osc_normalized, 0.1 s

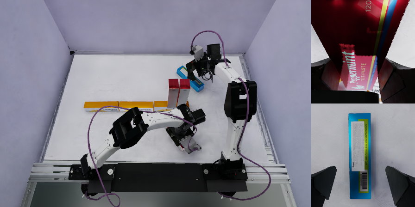R 535 -211 97, 56 45 -70, 62 -78 0, 91. L 203 -88 21, 0 0 -100, -53 85 0, 52. Camera -160 6 960, 49 1 -87, 0 -100 -1

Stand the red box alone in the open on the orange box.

[0.000, 0.000, 0.000, 0.000, 0.000, 0.000, -1.00, -0.001, 0.002, 0.009, 0.000, 0.000, 0.000, 0.02]
